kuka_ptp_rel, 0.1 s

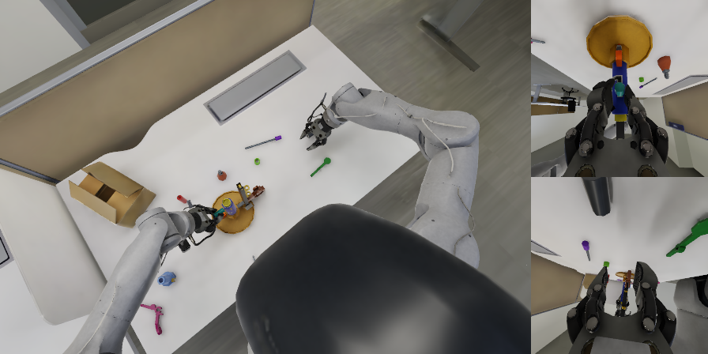R joints 0 -25 -24 -69 102 49 24, 435 -374 76, 14 48 -87, -99 -2 -17, 46. L joints 9 -47 4 -95 -153 35 39, 401 68 138, -1 -50 -86, 100 -2 0, 15. Camera 189 17 1007, 24 -18 -95, -61 -79 0

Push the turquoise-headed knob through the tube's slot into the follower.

R: PTP_REL {A1 0.34, A2 0.95, A3 -0.50, A4 -0.39, A5 -1.45, A6 0.74, A7 1.13}
R: GRIP(46.9)
L: GRIP(0.0)
